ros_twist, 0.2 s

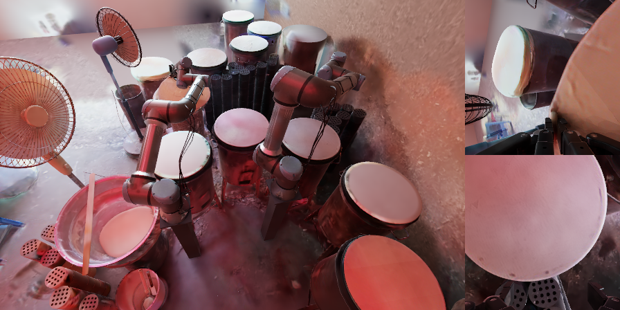R 424 -682 973, 0 0 -100, 82 57 0, 87. L 1023 243 949, 66 42 -63, -53 -34 -78, 9. Camera -548 115 1823, 62 -14 -77, -22 -98 0

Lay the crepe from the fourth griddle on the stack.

right_twist: {linear: {x: 0.000, y: 0.000, z: 0.000}, angular: {x: 0.00, y: 0.00, z: 0.00}}
right_gripper: {position: 0.088}
left_twist: {linear: {x: 0.019, y: 0.041, z: -0.051}, angular: {x: 0.04, y: -0.06, z: 0.02}}
left_gripper: {position: 0.000}
